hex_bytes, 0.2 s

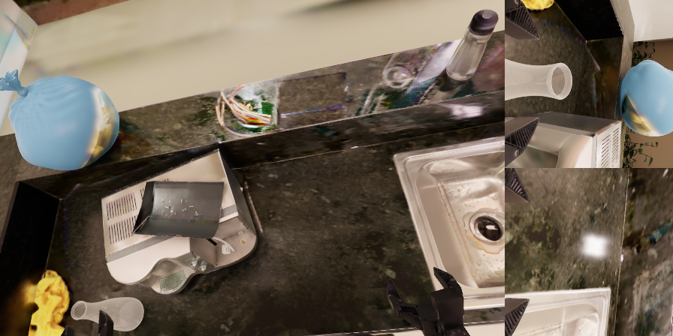R 199 927 131, -16 59 79, 98 -3 22, 103. L -626 833 30, -35 34 87, 93 0 38, 91. Camera 1048, -19 88 44, 98 22 0

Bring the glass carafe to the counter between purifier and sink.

80080080080080080000080180589F809806800582
